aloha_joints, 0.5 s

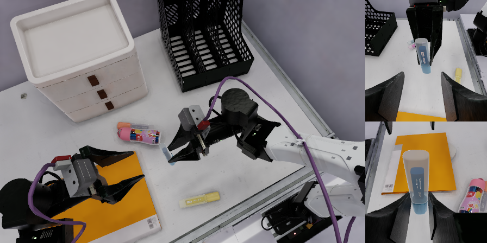R joints 23 85 39 35 -62 -5, 276 -30 174, 10 99 -10, 99 -11 -9, 24. L joints -17 82 46 34 73 1, 279 54 236, 1 -100 -1, -100 -1 2, 54. Camera 134 10 761, 33 -17 -93, -47 -88 0
[-0.291, 1.425, 0.795, 0.601, 1.270, 0.013, 0.66, 0.393, 1.482, 0.687, 0.615, -1.075, -0.079, 0.29]

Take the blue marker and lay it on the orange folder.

[-0.291, 1.425, 0.795, 0.601, 1.270, 0.013, 0.66, 0.432, 1.569, 0.759, 0.807, -1.137, 0.013, 0.00]
